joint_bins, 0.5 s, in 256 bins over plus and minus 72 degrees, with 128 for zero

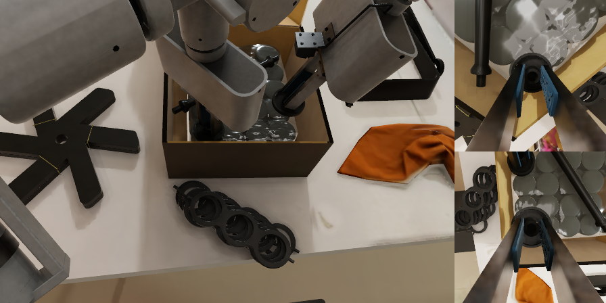R joints -21 98 55 -42 45 94 -52, 523 -47 183, 3 31 -95, 99 -11 0, 18. L joints -144 -108 150 -55 -37 90 -8, 517 75 123, 9 -11 -99, -78 -63 0, 17. Camera 209 141 580, 48 -16 -86, -13 -99 12

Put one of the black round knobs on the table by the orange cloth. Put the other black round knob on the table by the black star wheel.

128 128 128 128 128 128 128 0 119 128 124 124 123 137 126 0
